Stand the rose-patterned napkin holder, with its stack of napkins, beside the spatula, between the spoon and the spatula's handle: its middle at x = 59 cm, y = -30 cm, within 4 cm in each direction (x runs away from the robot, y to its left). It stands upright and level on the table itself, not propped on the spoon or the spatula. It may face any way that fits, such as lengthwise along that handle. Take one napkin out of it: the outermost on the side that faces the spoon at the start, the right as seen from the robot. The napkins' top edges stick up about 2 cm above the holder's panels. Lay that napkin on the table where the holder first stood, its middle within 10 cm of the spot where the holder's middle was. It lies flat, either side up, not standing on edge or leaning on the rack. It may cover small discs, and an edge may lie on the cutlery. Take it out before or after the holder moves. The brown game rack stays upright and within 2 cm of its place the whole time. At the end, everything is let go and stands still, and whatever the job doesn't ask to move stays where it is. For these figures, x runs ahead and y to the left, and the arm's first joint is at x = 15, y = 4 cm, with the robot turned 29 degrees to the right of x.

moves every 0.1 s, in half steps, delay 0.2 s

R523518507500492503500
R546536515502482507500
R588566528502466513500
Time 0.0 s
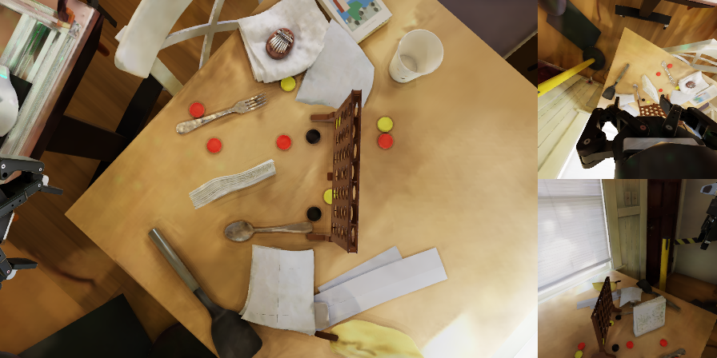C587 R433630237523597489530504595088e317564306

R622590535502456518500
R645604540502446521500
R658608538505440524500
R662608536506434527500
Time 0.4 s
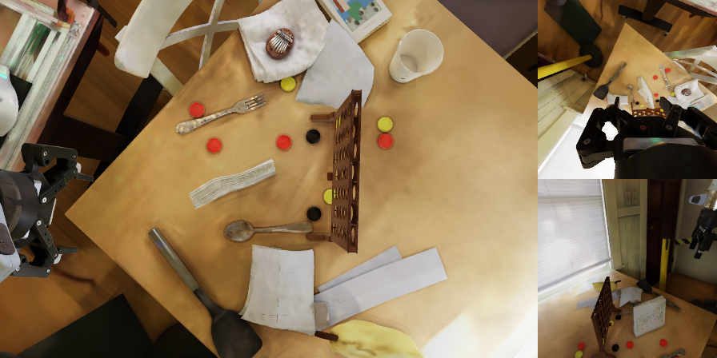C587 R445641243518598492511506599088e328560300

R662606533506430529500
R663608532505442524500
R664610533505458515500
R647600528505470510500
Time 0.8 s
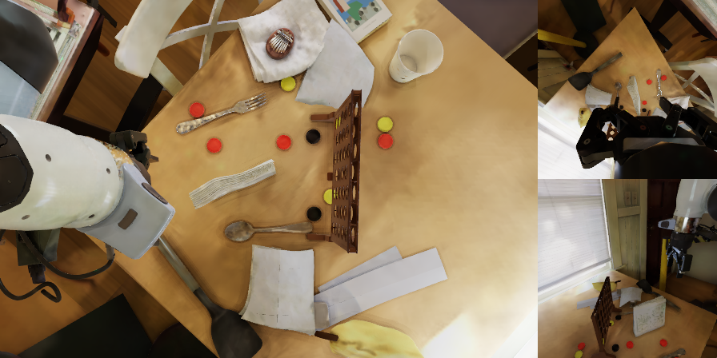C587 R466658250506600497478504598088e353557290

R629586525503478508500
R596560517503484506500
R574538511503488503500
R548516503503492500500
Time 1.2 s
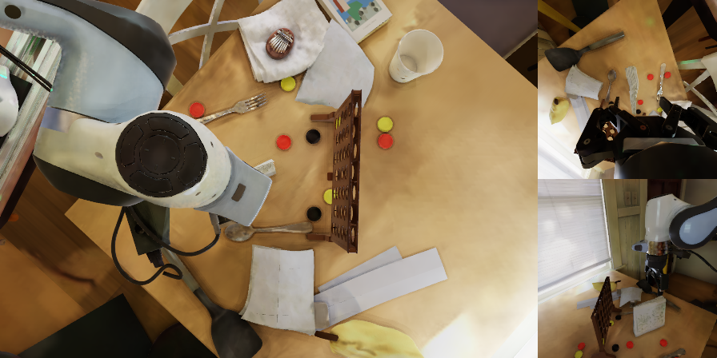C587 R483673255500600499466501594088e375560286

R531502501504494498500
R518494501
R511492502
R509494502
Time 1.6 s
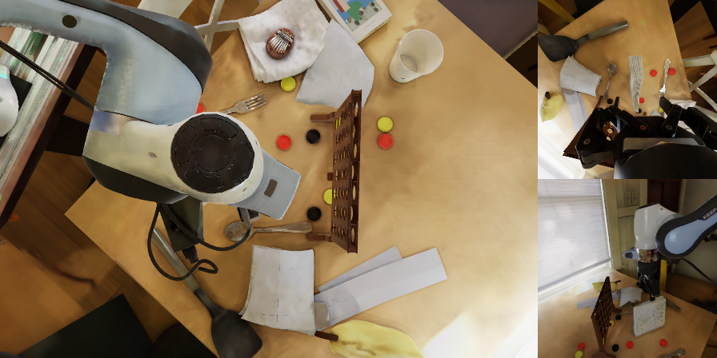C587 R488675255499600499463501593088e382563285

R506494503
R504496501
hold
hold
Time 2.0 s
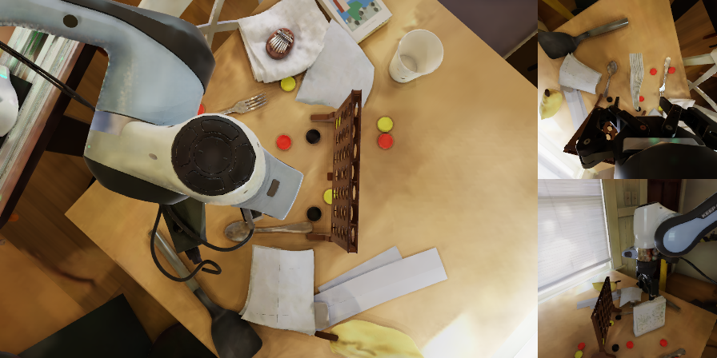C587 R489675255500600500463500593088e382563285

hold
hold
hold
hold
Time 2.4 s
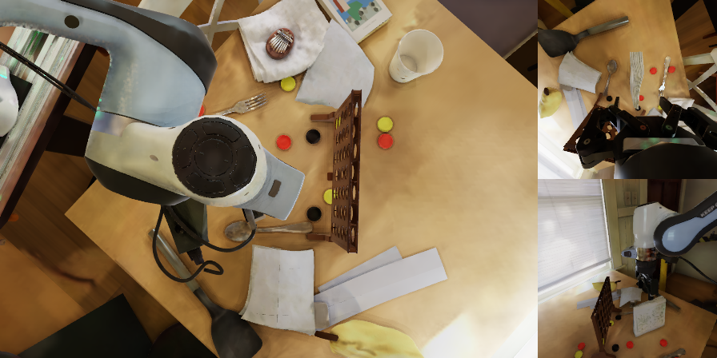C587 R490675255501600500462500593088e383563285

hold
hold
hold
R489528498500502500491
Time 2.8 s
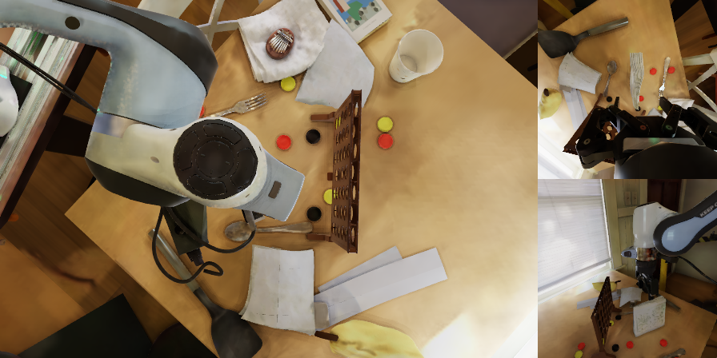C587 R489675255500600500462500593088e383563285

R480556495500504500491
R473574494500504500492
R478584494499504499491
R487580496498502496491
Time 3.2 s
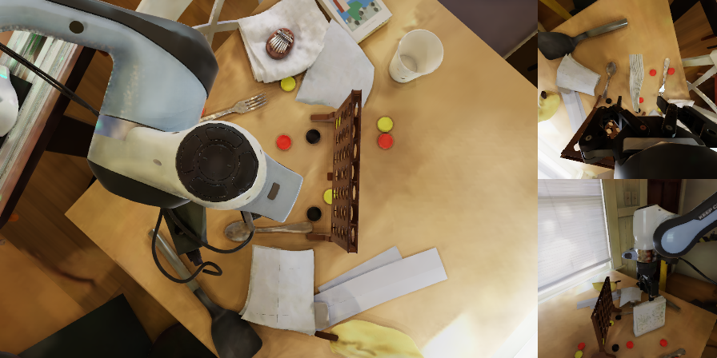C587 R487679255498600501463498593079e384564284

R493570499497502494491
R497558500498502493500
R497546500498502493500
R499534499498502493500
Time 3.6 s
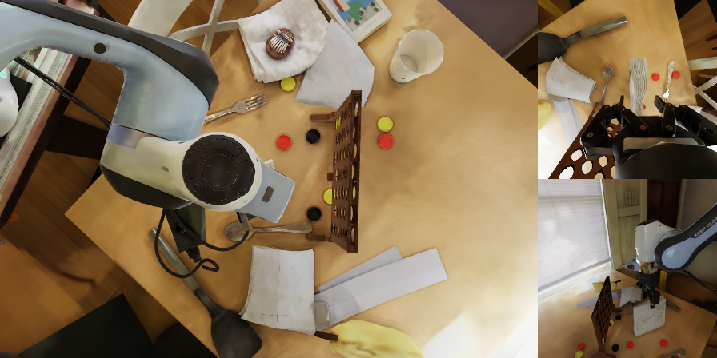C587 R486690254497600501464498593069e388566283

R499526499498502493500
R500524500498502493500
R499524501498500493500
R499524501
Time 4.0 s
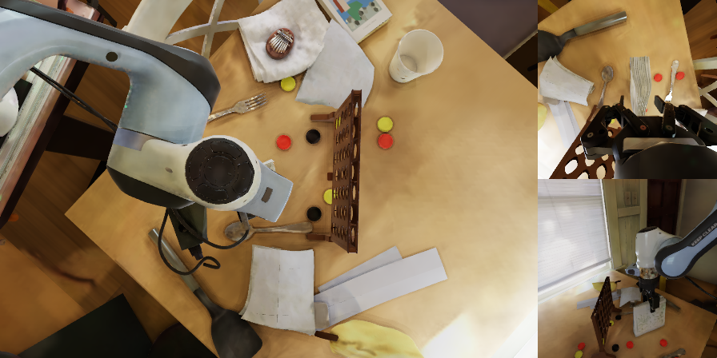C587 R486694254497600501464498593069e390567283

R499522501
R499518501
R499516501
R499512501500500494460
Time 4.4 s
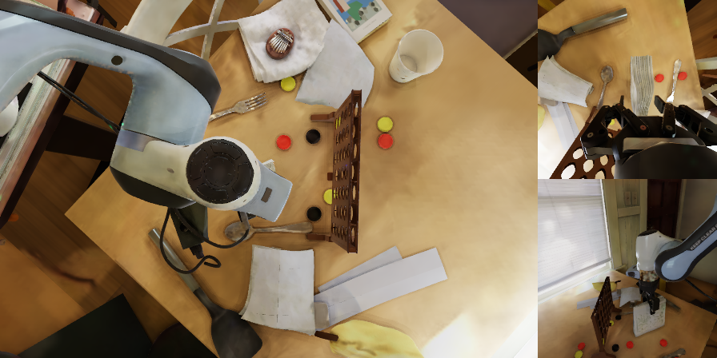C587 R486697254498600501464499593069e391568283

R497508503500500494460
R499506501500500494460
R499504501500500494460
R499504501500500494460
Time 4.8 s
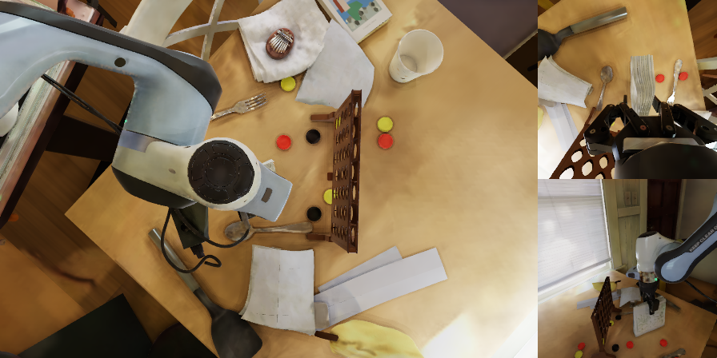C587 R486698254497600501464498593046e392568282

R496504502498500496465
R494502503500500497475
R495504506499500499480
R493504505499500499480
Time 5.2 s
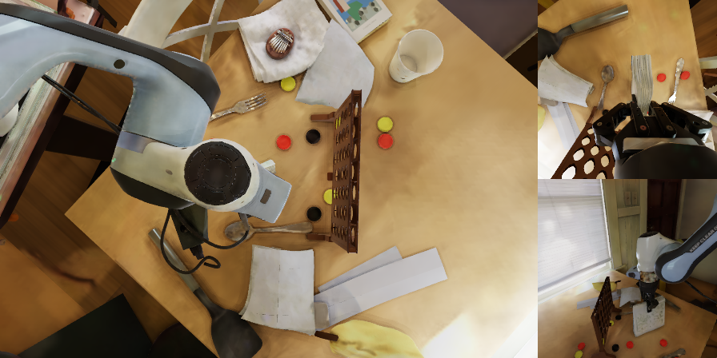C587 R486698254499600500464499593021e391568282

R494504503500500500480
R496502502
R496502499
R496502499
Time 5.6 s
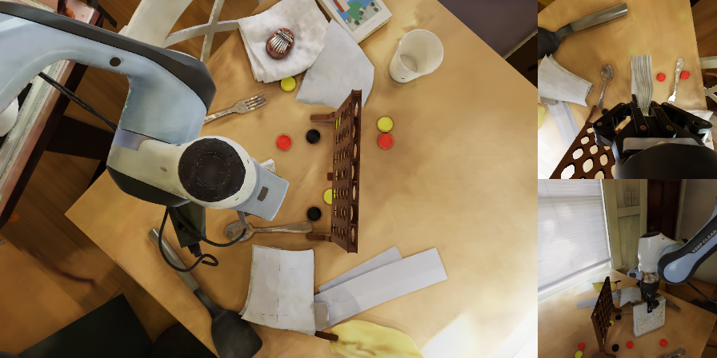C587 R486698254501600500464500593021e391567282

R496502499
R496502499
R496502499
R496502499
R496502499
R496502499
R496502499
R496502499
R496502499
R494474497499492501490
R494446495499484501490
R489436482499472501490
R486430471500464503490
R481440467499456504490
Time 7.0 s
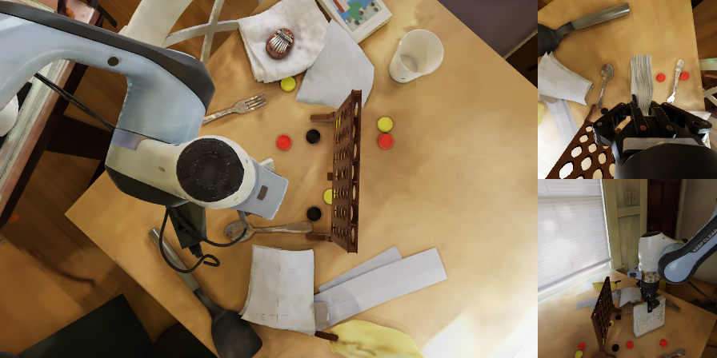C587 R486696254501600500458500591021e389567282

R483454465499450504490
R481466464499446504490
R481474461499444504490
R480476457497444503490
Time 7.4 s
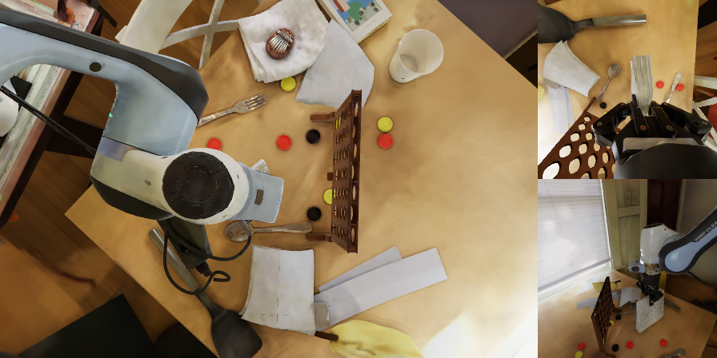C587 R484691249502600501439500579021e386565281

R478476453497444503490
R478476453497444503490
R479476451497444503490
R479476451497444503490
